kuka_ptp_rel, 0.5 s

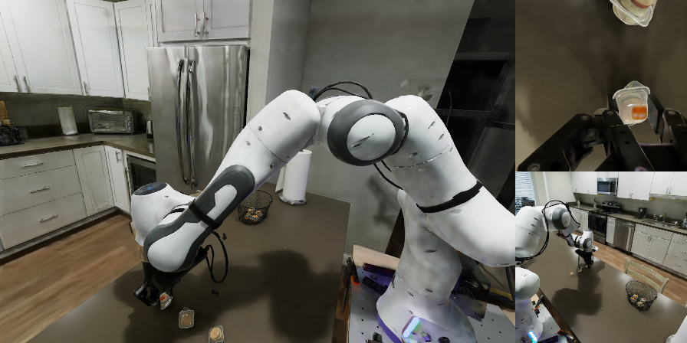R joints 28 43 -4 -97 4 140 28, 613 274 21, -1 -1 -100, 10 99 -1, 33. Camera 226 562 575, 39 -86 -34, -90 -44 8

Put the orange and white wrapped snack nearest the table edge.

PTP_REL {A1 0.35, A2 -1.92, A3 -0.23, A4 -0.85, A5 -0.61, A6 -1.33, A7 0.65}
GRIP(52.0)
